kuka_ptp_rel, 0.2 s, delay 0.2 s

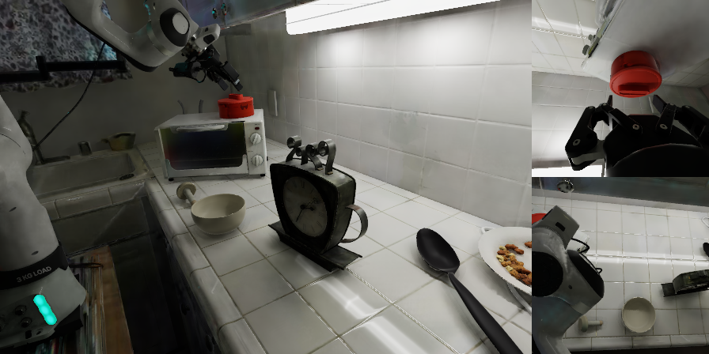R joints -3 -3 29 -122 -25 154 39, 614 275 288, 61 8 -79, -13 99 0, 88. Camera 170 -694 381, 45 81 -37, 86 -51 -8

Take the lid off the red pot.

PTP_REL {A1 0.03, A2 0.98, A3 1.30, A4 1.29, A5 -5.83, A6 -2.66, A7 9.00}
